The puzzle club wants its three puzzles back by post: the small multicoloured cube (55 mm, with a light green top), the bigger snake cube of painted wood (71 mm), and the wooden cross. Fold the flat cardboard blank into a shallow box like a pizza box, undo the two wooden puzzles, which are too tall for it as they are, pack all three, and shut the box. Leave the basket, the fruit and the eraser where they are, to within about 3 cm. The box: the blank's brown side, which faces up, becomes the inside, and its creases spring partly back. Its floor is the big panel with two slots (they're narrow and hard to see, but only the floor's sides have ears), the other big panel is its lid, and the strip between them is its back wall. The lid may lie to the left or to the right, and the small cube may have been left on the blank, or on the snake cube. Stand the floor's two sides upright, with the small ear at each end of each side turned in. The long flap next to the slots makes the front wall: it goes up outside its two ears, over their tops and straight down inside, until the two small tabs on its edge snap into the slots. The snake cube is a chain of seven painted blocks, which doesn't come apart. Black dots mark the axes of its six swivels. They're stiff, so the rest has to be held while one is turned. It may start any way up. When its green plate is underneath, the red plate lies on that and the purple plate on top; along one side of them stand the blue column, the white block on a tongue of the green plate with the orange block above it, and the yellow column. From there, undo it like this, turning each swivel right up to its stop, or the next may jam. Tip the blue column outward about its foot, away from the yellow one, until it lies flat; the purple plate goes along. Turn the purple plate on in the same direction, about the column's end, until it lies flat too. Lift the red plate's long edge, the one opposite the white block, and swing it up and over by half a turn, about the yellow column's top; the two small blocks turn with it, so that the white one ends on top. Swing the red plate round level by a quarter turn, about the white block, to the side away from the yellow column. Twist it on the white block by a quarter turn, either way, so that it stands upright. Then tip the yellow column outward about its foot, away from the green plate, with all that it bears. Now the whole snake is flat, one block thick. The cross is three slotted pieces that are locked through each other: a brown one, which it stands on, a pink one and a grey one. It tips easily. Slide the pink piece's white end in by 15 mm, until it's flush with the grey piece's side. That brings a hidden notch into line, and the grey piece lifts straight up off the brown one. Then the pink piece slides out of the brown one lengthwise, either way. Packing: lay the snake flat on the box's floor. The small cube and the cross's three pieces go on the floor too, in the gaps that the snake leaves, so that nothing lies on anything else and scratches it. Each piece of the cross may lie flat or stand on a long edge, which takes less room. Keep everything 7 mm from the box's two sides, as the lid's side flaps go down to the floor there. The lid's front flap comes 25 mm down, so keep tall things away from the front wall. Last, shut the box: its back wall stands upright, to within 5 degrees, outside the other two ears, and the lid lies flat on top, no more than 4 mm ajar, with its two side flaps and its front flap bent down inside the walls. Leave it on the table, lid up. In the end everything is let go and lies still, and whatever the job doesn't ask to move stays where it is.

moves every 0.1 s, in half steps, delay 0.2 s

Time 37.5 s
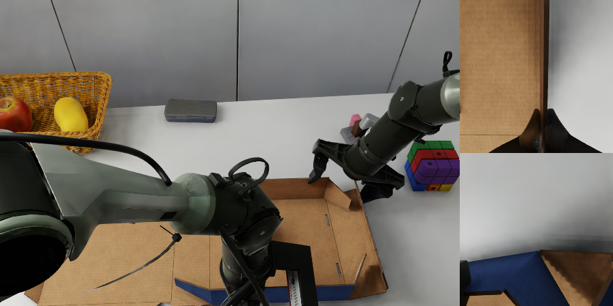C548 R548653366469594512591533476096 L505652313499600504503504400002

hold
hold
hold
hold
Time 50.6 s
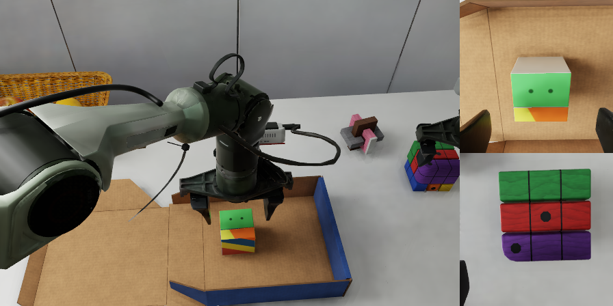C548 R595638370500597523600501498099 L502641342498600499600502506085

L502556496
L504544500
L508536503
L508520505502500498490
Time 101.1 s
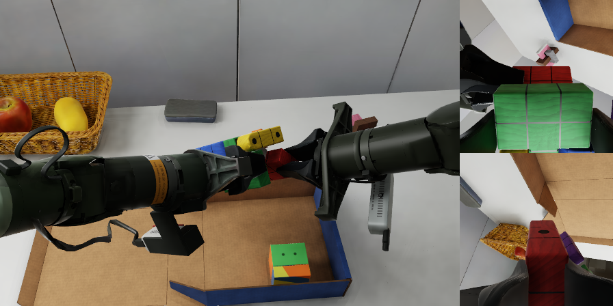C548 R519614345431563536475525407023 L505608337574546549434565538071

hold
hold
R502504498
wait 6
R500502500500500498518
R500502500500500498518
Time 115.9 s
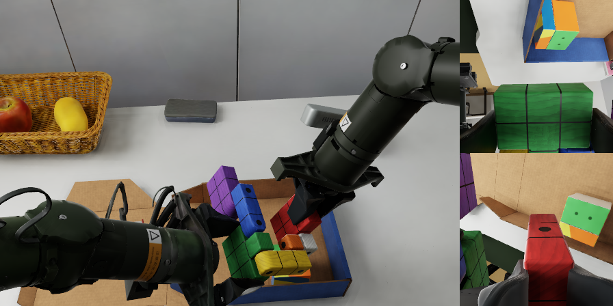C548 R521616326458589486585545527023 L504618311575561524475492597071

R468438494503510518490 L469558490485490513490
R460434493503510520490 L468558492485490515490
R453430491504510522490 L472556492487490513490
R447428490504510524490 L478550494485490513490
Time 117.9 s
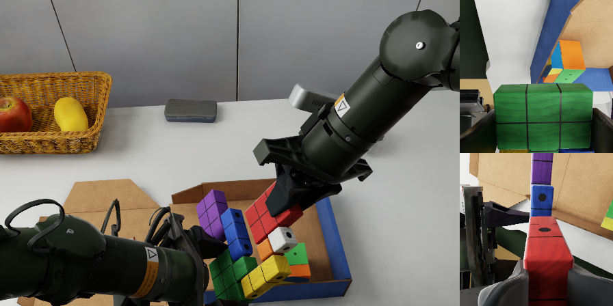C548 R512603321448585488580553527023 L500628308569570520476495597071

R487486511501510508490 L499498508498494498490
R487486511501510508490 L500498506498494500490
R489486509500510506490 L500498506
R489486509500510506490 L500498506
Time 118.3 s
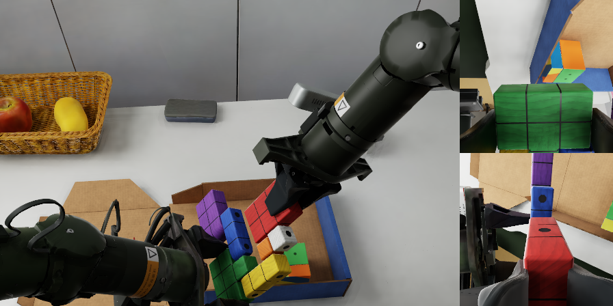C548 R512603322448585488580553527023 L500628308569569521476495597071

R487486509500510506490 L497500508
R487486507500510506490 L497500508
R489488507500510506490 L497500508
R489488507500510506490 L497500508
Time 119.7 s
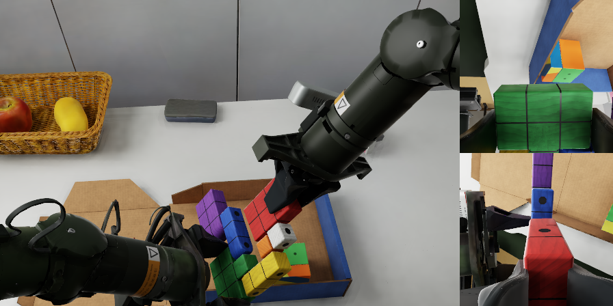C548 R512602322447584489580553527023 L500628308569570521474496597071

R490488505500508506490 L498500504
R490490505500508506490
R490490505500508506490
R490488503500508506534
R490490503500508506534
R496492502500506504523 L496506498
R508498505 L489518489502504504490
R510500503 L489518489502506506490
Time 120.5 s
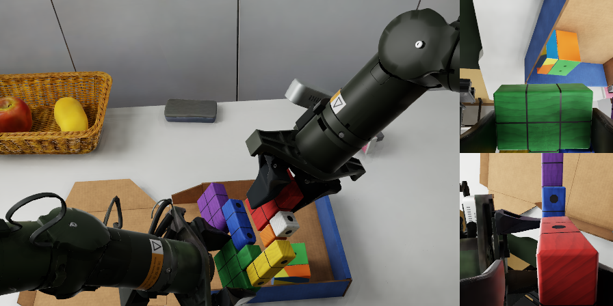C548 R509601322444582490579557523053 L502626310570568523471498596071

R510502501 L491516491500504504490
R508502501 L492510493
R512488501502498498500 L486510497504502504490
R516472499506500500500 L480510499506502504490
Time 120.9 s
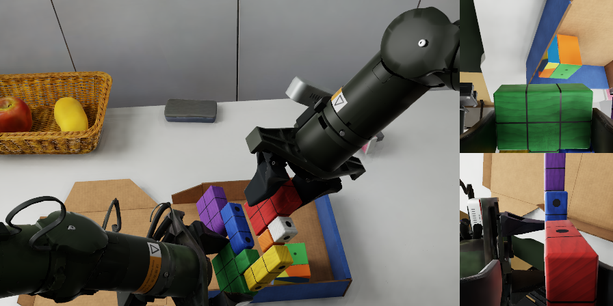C548 R509600322443582491579557523056 L501627309569568522473497596071

R520460497508500505500 L474508502508502507490
R518454497508500507500 L472504506510500505490
R512468499 L479500507508498503490
R506484500 L488498505
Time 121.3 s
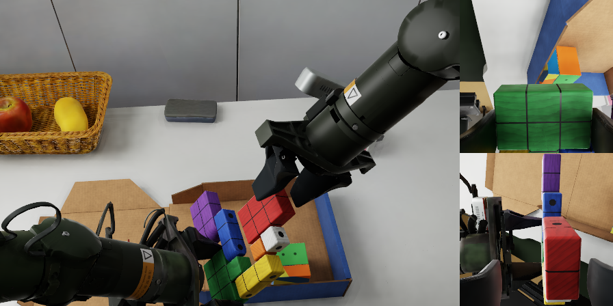C548 R512595322442581495578558525056 L497630308567571522474494596071

R504494500 L496494506
L498494506
L498494506
L498494504
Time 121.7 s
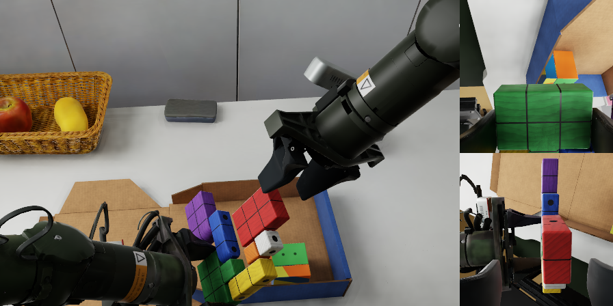C548 R513594322441581495578558525056 L496630308567571523475492597071

L498496504
L500498502
L500498502
hold
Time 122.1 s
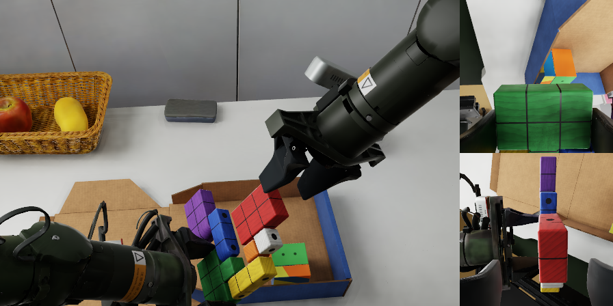C548 R513593322441581495577558526056 L496629309567570524474492596071

hold
hold
hold
R512484501 L503492520494486496490
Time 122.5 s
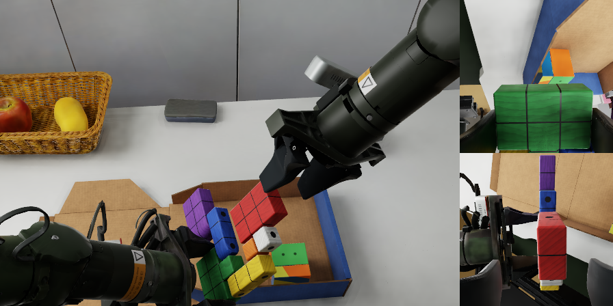C548 R513593322441581495577558526056 L495629309567570525474491596071

R524468504 L507486541489470491490
R550496556511516489500 L511470577477440480490
R569534607522530477500 L511462607468416472490
R590574651532542466500 L506462619460400463490
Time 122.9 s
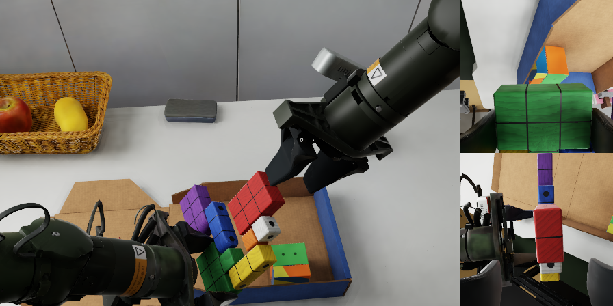C548 R516590324441581497578558525056 L496627313566568530461497592071

R602594674539548463500 L500464618457396457490
R612602670539544461506 L494470610455396455490
R617598659539538461506 L491474604455398453490
R616586642541528465505 L485480593455398449490
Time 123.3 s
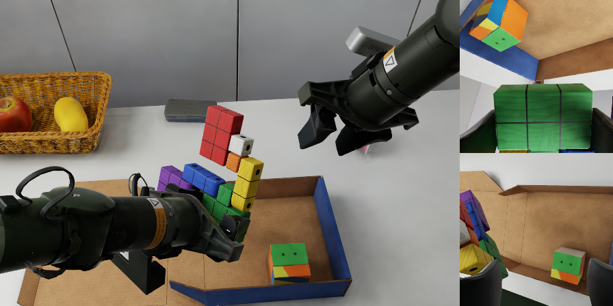C548 R532601350460588526592537515058 L497620333557564552420527554071

R615576630540520467500 L484486585456400447490
R606568616538512469500 L485490575458400445490
R597562603536506472500 L483496567458402443490
R584560586534498476505 L484502557458402441490
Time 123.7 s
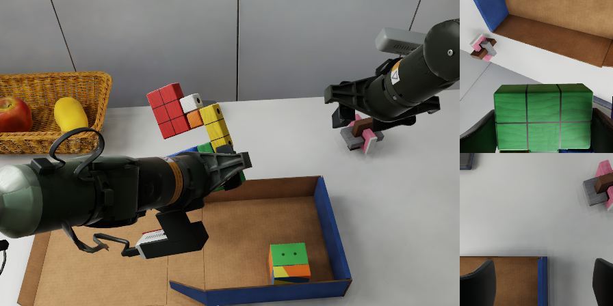C548 R552613372483585550598516508063 L495617347540564566418556495071

R573558575531492480505 L487506549456402441490
R556560558527484484505 L489514539456402441490
R541562545523480490500 L492518532458404441490
R524564528516474495500 L496526522458404441490
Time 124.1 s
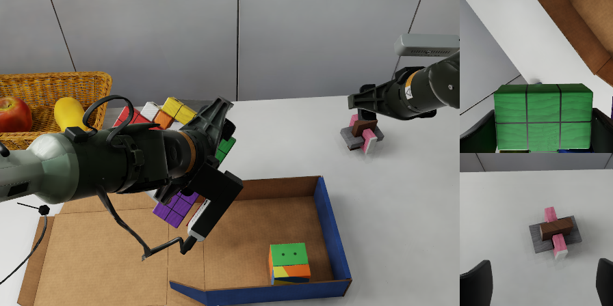C548 R566621386492576565599501511069 L493616356523570568458570442071

R513568515514470499500 L501530518458402441490
R500560502508472503500 L505536510458402441490
R492550493504476506500 L508540503458400443490
R489532491502484506500 L510546497458398447490
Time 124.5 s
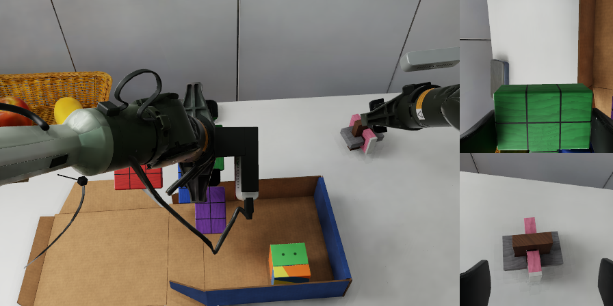C548 R571630390485570570597496525070 L492620359510579560519558421071

R489522491500492506500 L515548493457398449490
R491516491498496504500 L517552487457396453490
R491516491 L519556481457394457490
R493516491 L522562475456392463490
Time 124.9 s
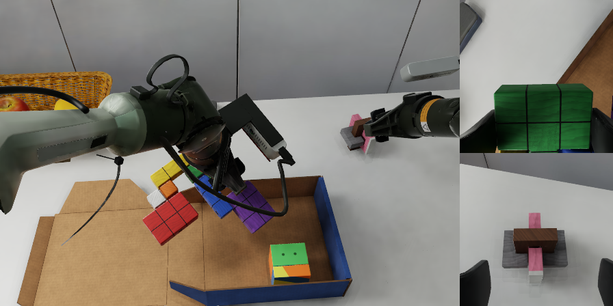C548 R571632390480568570595497530070 L494627358503590544574528439071

R493518491 L522568471456392469490
R492514493 L518560473463410477490
R494510496 L514550477471428486490
R496504498 L507528488482458493490
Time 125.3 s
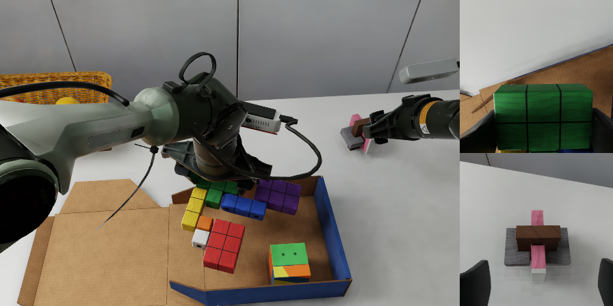C548 R570634389479569569595498530070 L496637354498597523599505488071

L504514496492480495490
L504506500496492498490
L504504502
L504504502
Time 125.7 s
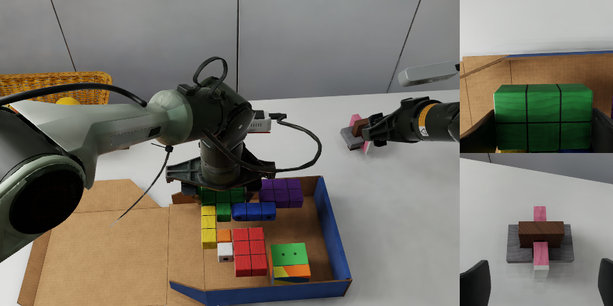C548 R570634389479569569595498531070 L497641352497599516600502504071

L504504500
L502504500
hold
hold
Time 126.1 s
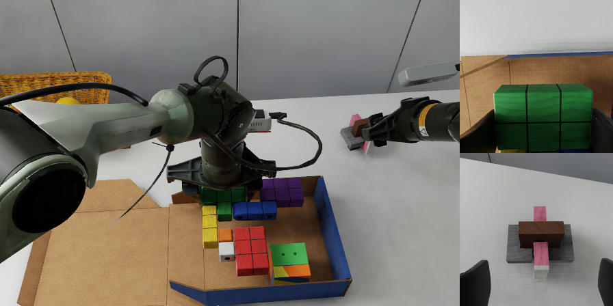C548 R570634389479569569595498531070 L497641353497599516600502505071

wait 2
L502512502502500498490
L504524504504498496490
L506550506504498494490
L506570506506498494490
L504576504
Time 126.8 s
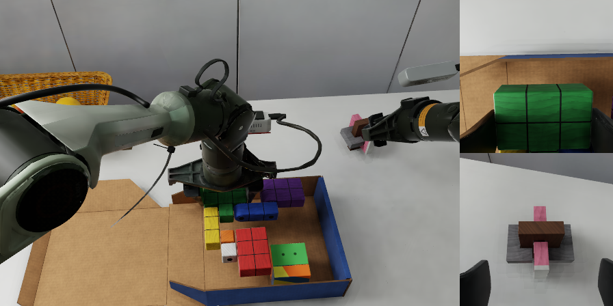C548 R570634389479569569595498531070 L498644353499599516600500507071

L502572502
L500550504
L502534504
L502518504
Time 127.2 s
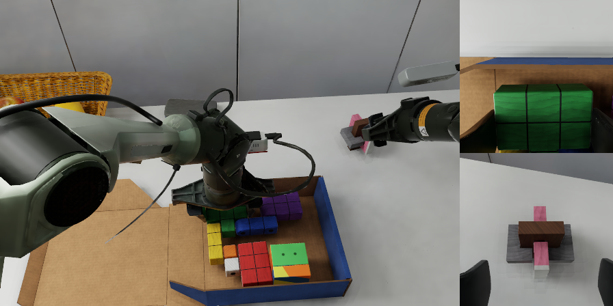C548 R570634389479569569595498531070 L498656353500599517600499509071

L500508504
L498504502
L498504500
L498504500
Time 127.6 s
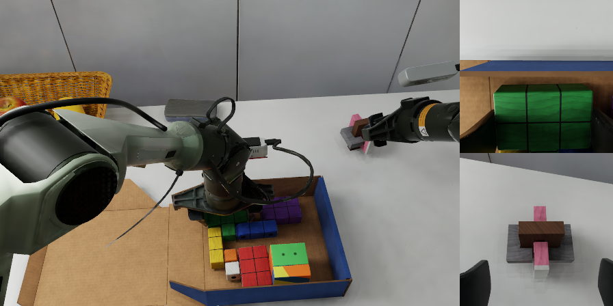C548 R570634389479569569595498531070 L498657353500598517600498509071

hold
hold
hold
hold
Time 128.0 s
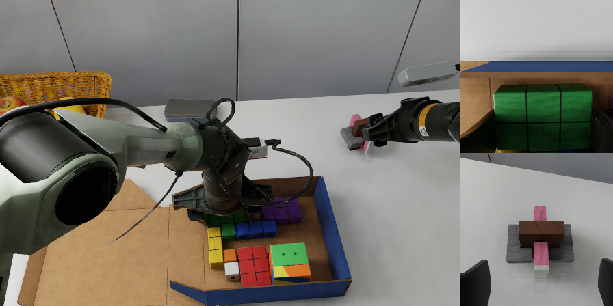C548 R570634389479569569595498531070 L498658353500598518600498508071

hold
hold
hold
hold
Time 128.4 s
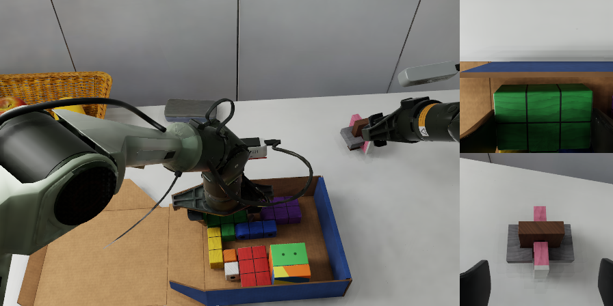C548 R570634389479569569595498531070 L498657353501598519600498508071

hold
hold
L500502500498500500509
hold
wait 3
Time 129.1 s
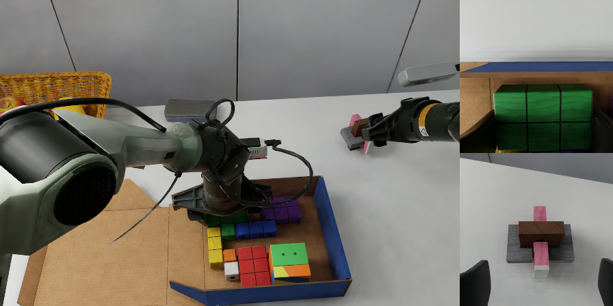C548 R570634389479569569595498531070 L498657353501598519600498508071

L500502500500500500514
L500500500500498500507
hold
hold
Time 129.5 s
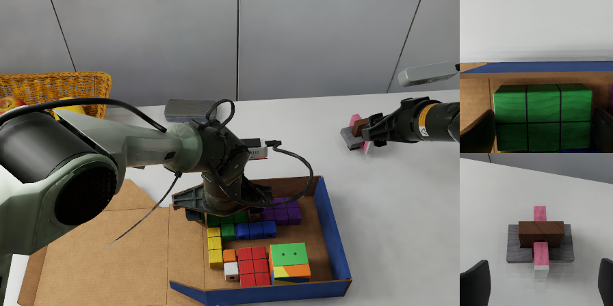C548 R570634389479569569595498531070 L498658353501598519600498507081

hold
hold
hold
hold
hold
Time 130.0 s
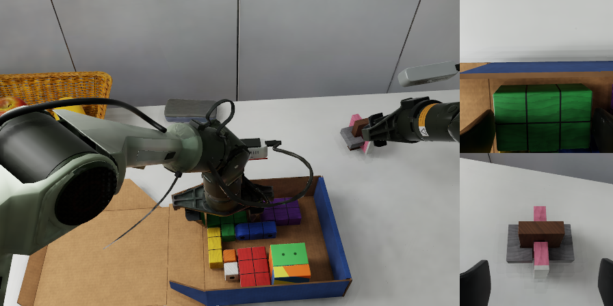C548 R570634389479569569595498531070 L498658353501598519600498507078

hold
hold
R499506508 L500490498
R497512514 L500482498
R492524530500498502500 L500460496
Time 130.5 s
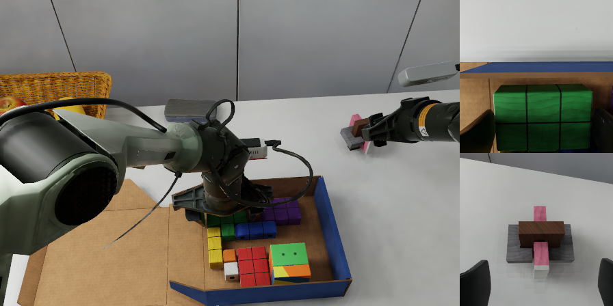C548 R570635389479569569595498531070 L498658353501598519600498508078

R487528543 L500440498
R485530549502496502500 L502414496
R485528547 L502398494
R487520541 L501410490
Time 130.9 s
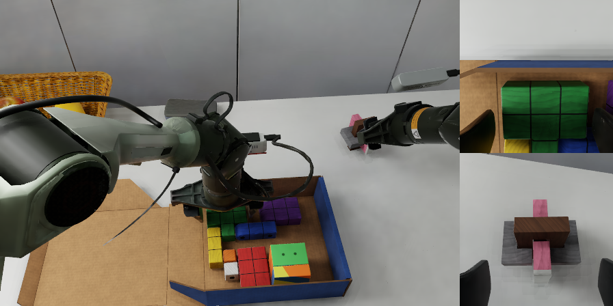C548 R569642393478571567595500531070 L497651353500598519600499509078

R486514535 L501426488
R490504525 L503456490
R493496518 L507476492
R495490512504498500493 L506486494
